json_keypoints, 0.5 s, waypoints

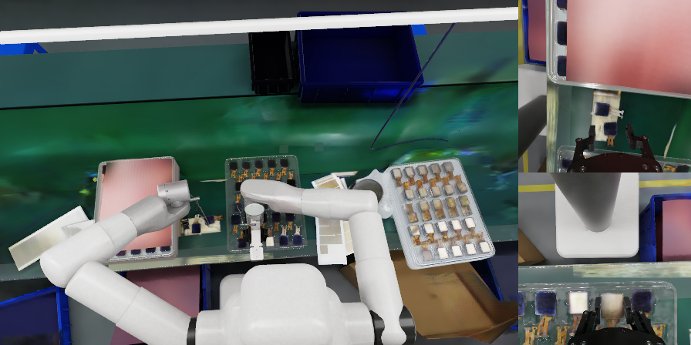R 281 52 35, -34 0 -94, 0 100 0, 33. L 362 294 122, -1 9 -100, 98 19 0, 46. Camera 48 57 1271, 38 -2 -93, -5 -100 0
{"right": {"points": [322.3, 51.7, 148.1, 281.2, 25.7, 35.2, 281.4, 78.5, 35.4]}, "left": {"points": [363.8, 283.1, 241.3, 394.6, 299.9, 121.8, 329.5, 287.5, 121.7]}}

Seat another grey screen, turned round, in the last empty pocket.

{"right": {"points": [320.5, 36.2, 143.5, 280.0, 29.3, 28.8, 279.9, 70.9, 34.1]}, "left": {"points": [363.6, 283.2, 241.0, 394.4, 299.8, 121.5, 329.2, 287.3, 121.5]}}
